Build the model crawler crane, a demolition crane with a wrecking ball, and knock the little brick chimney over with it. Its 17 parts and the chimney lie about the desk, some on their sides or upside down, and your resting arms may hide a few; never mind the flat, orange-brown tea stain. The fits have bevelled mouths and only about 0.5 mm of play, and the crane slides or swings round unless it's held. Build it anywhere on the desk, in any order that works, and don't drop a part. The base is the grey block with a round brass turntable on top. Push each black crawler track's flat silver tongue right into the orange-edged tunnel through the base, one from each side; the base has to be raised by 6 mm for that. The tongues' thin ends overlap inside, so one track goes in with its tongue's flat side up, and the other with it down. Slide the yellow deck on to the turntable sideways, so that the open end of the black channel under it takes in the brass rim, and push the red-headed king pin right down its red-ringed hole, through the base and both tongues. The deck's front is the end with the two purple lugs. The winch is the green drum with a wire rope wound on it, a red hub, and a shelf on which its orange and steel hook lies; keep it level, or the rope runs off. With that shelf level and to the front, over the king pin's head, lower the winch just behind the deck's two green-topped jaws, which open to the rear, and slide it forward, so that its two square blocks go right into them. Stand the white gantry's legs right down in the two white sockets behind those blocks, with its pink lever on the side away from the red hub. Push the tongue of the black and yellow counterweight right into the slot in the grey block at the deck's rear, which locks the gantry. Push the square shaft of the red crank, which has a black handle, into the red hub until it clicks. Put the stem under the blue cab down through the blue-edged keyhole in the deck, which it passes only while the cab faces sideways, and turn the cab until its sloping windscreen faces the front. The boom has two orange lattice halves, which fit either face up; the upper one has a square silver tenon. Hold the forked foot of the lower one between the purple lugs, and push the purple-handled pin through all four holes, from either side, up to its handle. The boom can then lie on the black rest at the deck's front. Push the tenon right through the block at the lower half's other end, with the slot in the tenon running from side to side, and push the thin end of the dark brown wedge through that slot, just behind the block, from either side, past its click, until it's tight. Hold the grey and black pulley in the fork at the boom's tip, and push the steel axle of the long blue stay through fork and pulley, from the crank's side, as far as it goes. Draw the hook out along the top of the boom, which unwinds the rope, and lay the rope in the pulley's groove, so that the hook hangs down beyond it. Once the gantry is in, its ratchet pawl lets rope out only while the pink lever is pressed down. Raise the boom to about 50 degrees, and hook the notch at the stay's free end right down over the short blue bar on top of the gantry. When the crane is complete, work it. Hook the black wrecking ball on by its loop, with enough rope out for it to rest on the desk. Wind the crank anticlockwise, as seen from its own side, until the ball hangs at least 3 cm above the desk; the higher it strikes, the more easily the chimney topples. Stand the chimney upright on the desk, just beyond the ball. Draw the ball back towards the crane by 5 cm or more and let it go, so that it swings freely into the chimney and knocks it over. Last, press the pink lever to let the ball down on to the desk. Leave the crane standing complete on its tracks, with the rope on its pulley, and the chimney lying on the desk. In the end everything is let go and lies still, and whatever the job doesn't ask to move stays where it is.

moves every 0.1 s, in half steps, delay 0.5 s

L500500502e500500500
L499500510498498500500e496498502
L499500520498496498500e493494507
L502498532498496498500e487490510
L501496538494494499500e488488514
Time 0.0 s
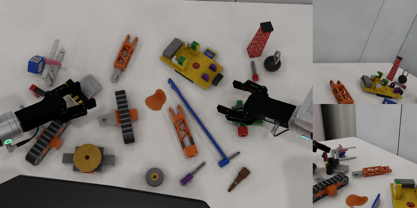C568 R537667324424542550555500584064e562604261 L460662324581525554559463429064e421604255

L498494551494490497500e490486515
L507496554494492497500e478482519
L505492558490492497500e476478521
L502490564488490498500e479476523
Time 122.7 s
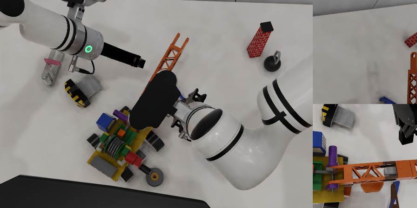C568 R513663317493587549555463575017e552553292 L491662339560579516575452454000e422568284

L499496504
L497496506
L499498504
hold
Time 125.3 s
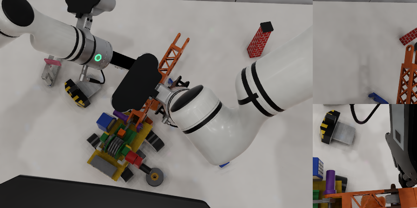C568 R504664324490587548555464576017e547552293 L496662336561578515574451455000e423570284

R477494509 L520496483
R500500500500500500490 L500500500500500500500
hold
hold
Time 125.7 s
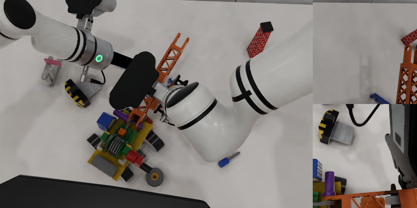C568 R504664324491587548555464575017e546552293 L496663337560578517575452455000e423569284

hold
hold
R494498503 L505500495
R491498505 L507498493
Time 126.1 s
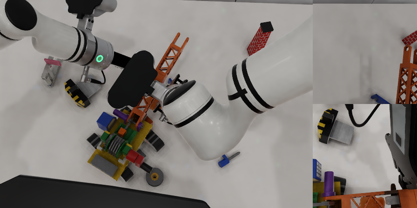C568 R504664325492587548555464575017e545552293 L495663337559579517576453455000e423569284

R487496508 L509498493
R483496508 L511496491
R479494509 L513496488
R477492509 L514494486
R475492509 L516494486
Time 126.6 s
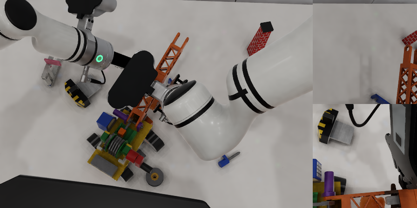C568 R504664325492588548555464575017e545552293 L496663337559579517576453455000e423569284

R475492511 L518494484
R473492511 L520494481
R471490510 L522494479
R500500500500500500490 L500500500500500500500
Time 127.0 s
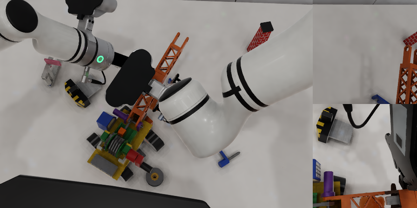C568 R504665325494588547555464575017e544552293 L495663337559579518577454455000e422568284

hold
hold
hold
hold
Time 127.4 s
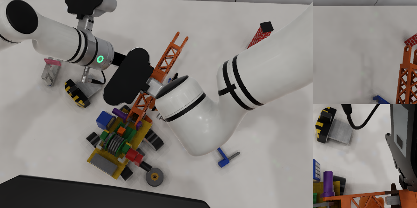C568 R503665325495588547555464575017e543552293 L495663337558579519577454456000e422567284

R491498505 L507500495
R483496508500498504490 L511498491
R479494509 L515498488498502498500
R473492511503496506490 L516496486498504496500
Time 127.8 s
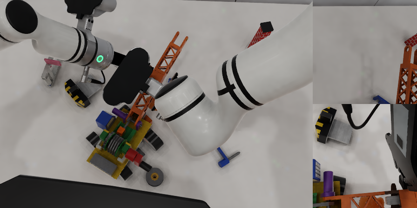C568 R503665325495588547555463575017e543552292 L495663337558579519577454456000e422567284

R473492511503498506490 L516498486496504497500
R471492512503496506490 L520498483496504497500
R467490512503496506490 L524498479496504497500
R469490510503496508490 L524496479496504497500
R465490510503496508490 L527496476495504495500
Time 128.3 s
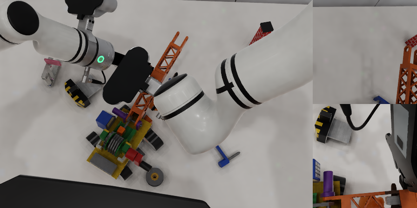C568 R503665326495588547555464575017e542552292 L495663338558579520577455455000e422567284

R463488513503494508490 L529496474495504495500
R461488513503494508490 L531496472493504495500
R459488513503494508490 L531496470493504495500
R459488511503494510490 L531496470493506495500
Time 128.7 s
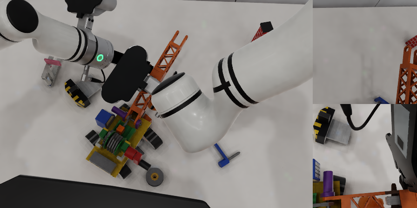C568 R503665326495588547556463574017e542552292 L495663338558579520577455455000e423568284

R461488511503492510490 L532496468493506495500
R461488509503492510490 L532496468493506495500
R461488509503492508490 L532496468493506495500
R461488509503492508490 L532496468493506495500
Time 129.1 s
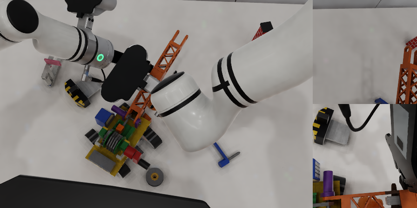C568 R503665327496588547556463574017e542552292 L495663339558579521578455456000e423568284

R461488509503494508490 L532498468493506495500
R461488509503494508490 L532498468493506495500
R461488509503492508490 L532496468493506495500
R461488509503492508490 L532496468493506495500
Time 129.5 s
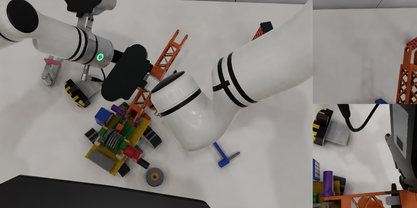C568 R503665327495588547556463574017e542552292 L495663339558579521578455455000e423568284

R461488509503492508490 L532496468493506495500
R472490505503494506490 L523498477496504497500
R484494504500498504490 L514498486
R492496501 L507498493498502498500
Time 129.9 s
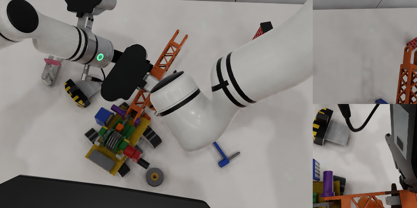C568 R503665327496588547556463574017e542552292 L495663339557579521578455455000e423568284

R500500500500500502490 L500500500500498500500
R507500491500510500490 L493496505
R512498482500522500490 L483490510
R517500476500528500490 L483492512
R521502473500528498490 L484496516
R519500471500526498490 L489498509
R516500468500526498490 L489498509
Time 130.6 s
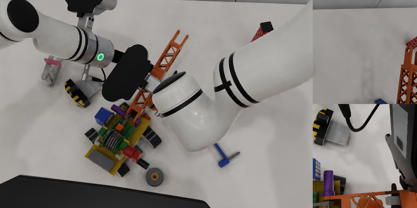C568 R503665326496588547557464573017e542552292 L495663339558579520577455455000e423568284

R510502481500514500514e479498497 L491500509
R503502492500504500512e488494500 L495500507
R500500498498500500509 L495500505
hold
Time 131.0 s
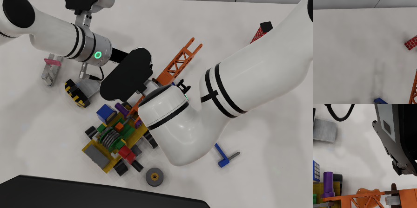C568 R507664321506588547572464559017e539554292 L494662339558579519577454455000e422567284

hold
hold
hold
R499486492
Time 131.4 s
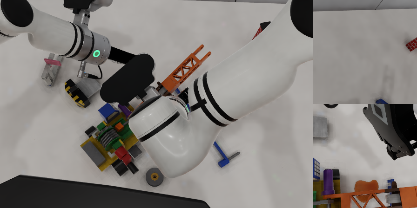C568 R508665319509588547575464555027e536554292 L493661340558579520577455455000e422567284

R496472486
R492470471497514506500
R491472459494530515500
R487502443487556528524
R484530437480578537524
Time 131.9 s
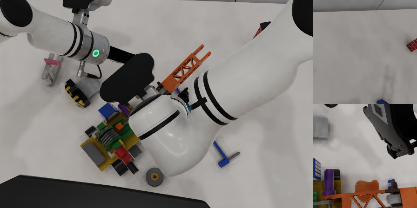C568 R508664318509588546576464554028e536553292 L493661340558579520577455455000e422567284

R487544429476586533514e518534500
R485546425473588530500e514534498
R477544426473586528500
R481546426473588524500
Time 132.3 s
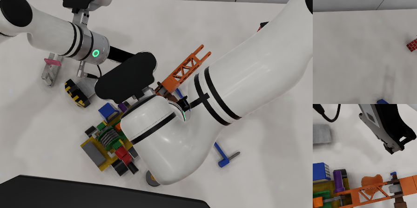C568 R504660310507591540591477536037e538552292 L493661340558579520577455455000e422567284

R480546424472590516500
R478546422469590512500e505544489
R488528451481552506500e499520494
R496508482494512501500
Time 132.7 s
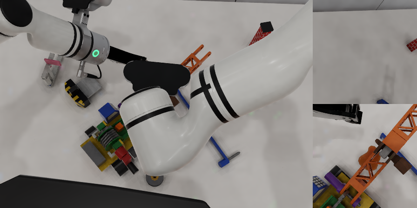C568 R501668296504598519596502473051e541559292 L493661340558579520577455455000e422567284

hold
hold
hold
hold
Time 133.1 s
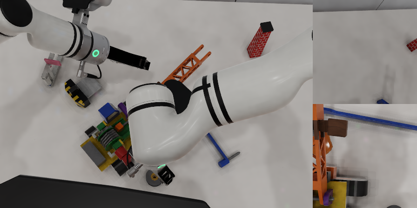C568 R497676283500600500566500425051e544567290 L493661340558579520577455455000e422567284

R502518500
R502530500
R500530496
R498524496
R498520498
R498514498
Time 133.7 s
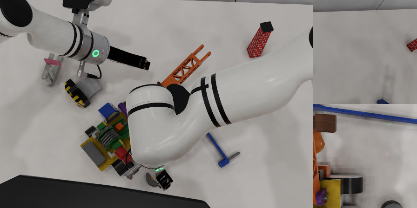C568 R497677283501600500566500425051e543568290 L493661340558579520577455455000e422567284

R498512498
R500512498
R500512498
R498512498
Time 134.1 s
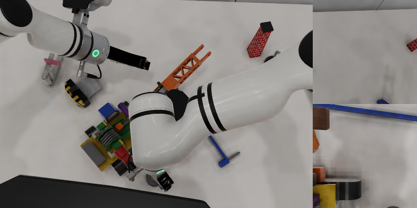C568 R497682283501600500566500425051e542571289 L493661340558579520577455455000e422567284

R498512500
R498508498500498502478
R498504498500498502478
R498500498498498500486
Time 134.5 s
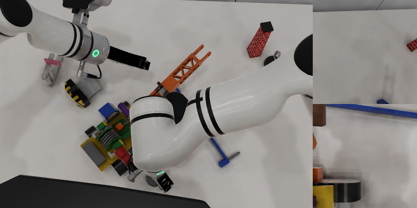C568 R498685283501600500566500425051e542573288 L493661340558579520577455455000e422567284

R498500500498500500490
R498500500500500500490
R498500498500500500490
R500500498
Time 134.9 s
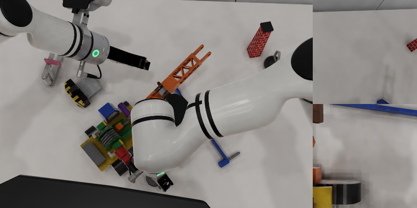C568 R497686283500600500566500425039e542574288 L493661340558579520577455455000e422567284

hold
hold
hold
R500478500 L458490487497498494530
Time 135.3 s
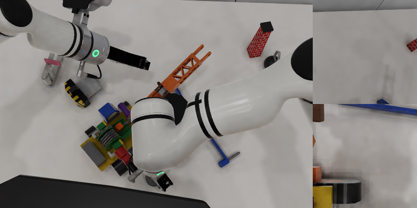C568 R497686283500600500566500425039e542573288 L493661340558579520577455455000e420567284

R500454500 L414480474497496490530
R499418510502496504490 L392474457492486481523
R500394516502494504490 L402468442489480473505
R496382531503488508490 L417470420482480466500
R493382537503480510490e532402514 L430466410479478460500
R488388548506472515490e541406507 L445470398474478457500
R475388558507466523490 L454470393474480457500
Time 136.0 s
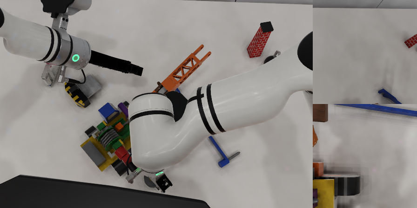C568 R496677281499600499568500426039e544568290 L482657334564574520574447458029e407567278

R472400568509458527490 L478470392472484455500
R471412574512452531490 L498470391470486451500
R479498559509468523490 L548482419475490463500
R491578539506484515490 L586498449483494474500
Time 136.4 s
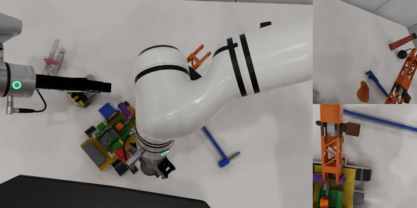C568 R494654286491600498579506439039e551553292 L469650317580557521561424476029e387570261

R497566508501490506490 L568494477494498485500
R494520499e498506500 L525498493e504506503
R494498501e498490500 Le499494506
R497496504 L499496506
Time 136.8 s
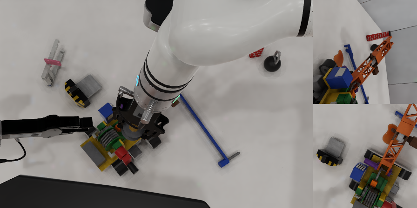C568 R487640300472596500591527467039e560547291 L469645296591536520537407497029e380578245

R499496506 L499498504
R500498504
hold
hold
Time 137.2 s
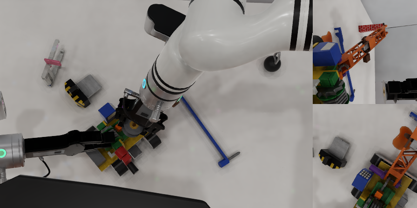C568 R487648300470595499591529472039e562553291 L478644293593530520531405500029e382582243

hold
hold
hold
L517506504
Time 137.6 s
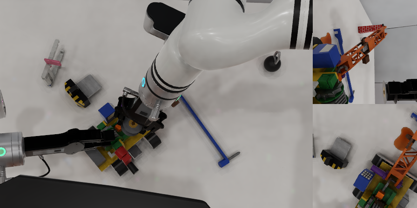C568 R487648301469595499591529472039e562552291 L478644294593530520531405500029e382582244

L529510506
L535508506
L529508504
L521506503498500500500
L516506502
L514504502
L516504500
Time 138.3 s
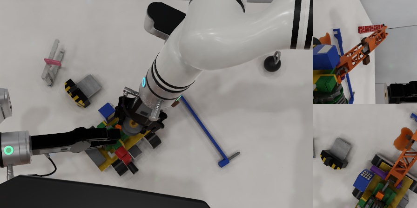C568 R487648301469595499591529472039e562552291 L482646295593530520531405500029e384583245

L514504502
L514504502
L514504502
L508504501500500500479
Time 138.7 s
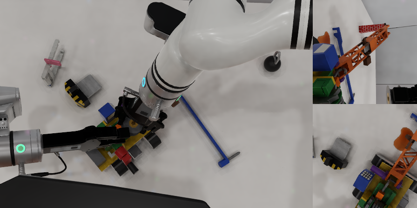C568 R487648301469595499591529472039e562552291 L485647295593530520531405500029e385585247

L504502500500500500479
L502502500500500500487
L502500498500500500492
L502500498500500500492
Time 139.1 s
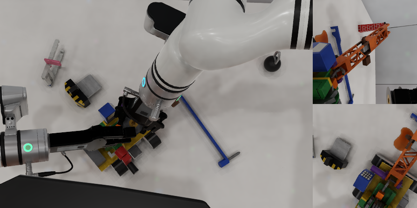C568 R487648301469595499591529472039e562552291 L487647296593530520531405500029e386586247

L502500500500500500492
hold
hold
hold
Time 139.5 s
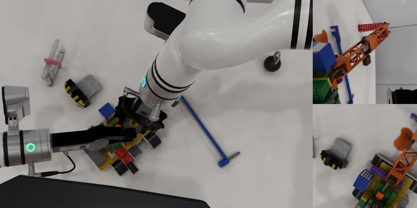C568 R487648301469595499591529472039e562552291 L488648296593530520531405501017e387586248

hold
R498500500500500500514
R498500500500500502512
R498500500500500502509
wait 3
R506484501
R510470501
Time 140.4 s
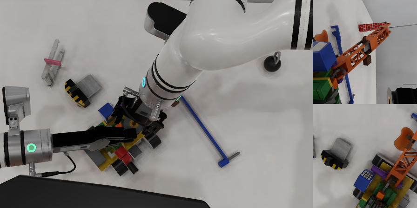C568 R487648301469595499591530471049e562552291 L488648296593531520531405500017e387586248

R528446499501508492500
R541428493502512486500
R561458488509524473476
R580500482513536460476
R582528476515534458485
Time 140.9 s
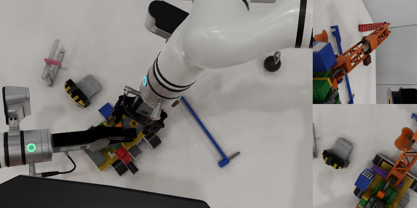C568 R487645301468595499591530472050e563549291 L488648296593531520531405500017e387586248

R576542476517536462500e414478505
R577556472519534461500e400500504
R569558473524532463500
R569572469524530465500
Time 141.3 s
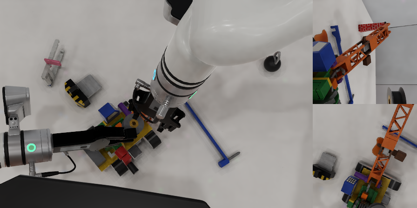C568 R500638297488599507587514453029e559540290 L488648296593531520531405500017e387586248

R570584465524530465500
R559598468521524471500
R545608470517518478500
R523568475506508487500
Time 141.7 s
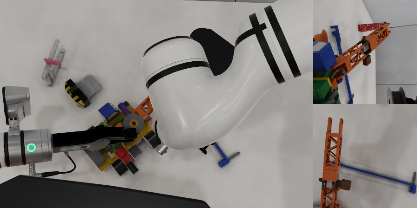C568 R517649294520596521570501429027e542540291 L488648296593530520531405500017e387586248

R503524479e480520488
R501502496e492496497
hold
hold
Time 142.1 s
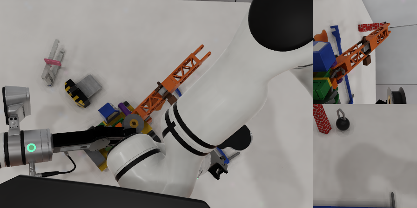C568 R531667290544584530553502415027e526555288 L488648296593530520531405500017e387586248

hold
hold
R509526505
R513546508502500498500
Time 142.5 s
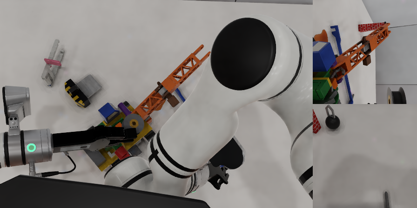C568 R531670288546584529554500416027e521562286 L488648296593530520531405500017e387586248

R510548503
R503530496
R504522500
R504524503
R504524501
R504520500
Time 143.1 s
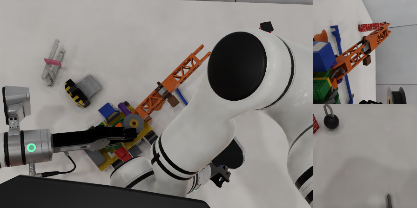C568 R533677289547583530553500416027e521565285 L488648296593530520531405500017e387586248

R504516500
R502512500
R500510500
R502510502
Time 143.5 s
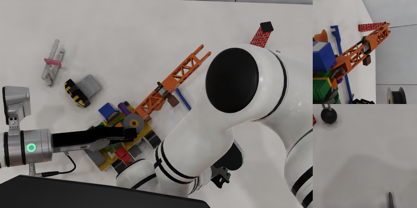C568 R534681290547583530553500415027e522569284 L488648296593530520531405500017e387586248

R502512502e512516499
R502512500e514518498
R502508498500502500480
R502502498500500500480
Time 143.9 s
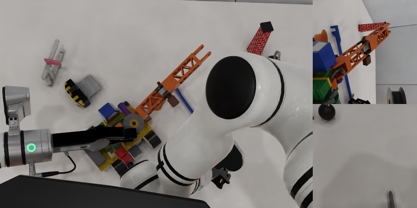C568 R535684290547583530553500415027e522572283 L488648296593530520531405500017e387586248

R500500500500500500489
R500500500500500500494
R500500500500500500494
R500500500500500500494
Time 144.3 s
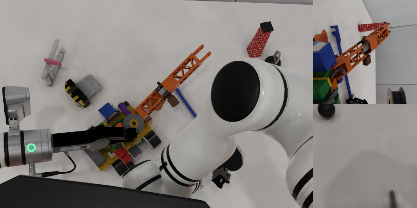C568 R536686291547583530553500415022e524574283 L488648296593530520531405500017e387586248

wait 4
R502480500 L529480535476480499490
R506460501 L557458571453462496490
R550460512499496492490 L572454590442454491490
R591472519500492488490 L570470594432448488490
R610476525496484486490 L573478588426448485490
R608476527491476489490 L577478583425448479490
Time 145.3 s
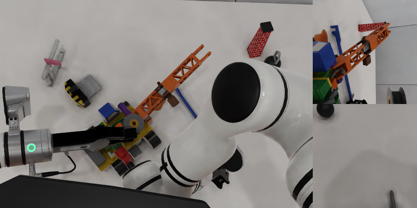C568 R535685290547583529553500415013e525573284 L490647299592532523530405511017e388585250

R600466544487460492490 L572482580425448477490
R589460553481444492490 L571490570423450477490
R563452569480426499490 L565494570421448480490
R540446580478416503490 L567494568421448480490
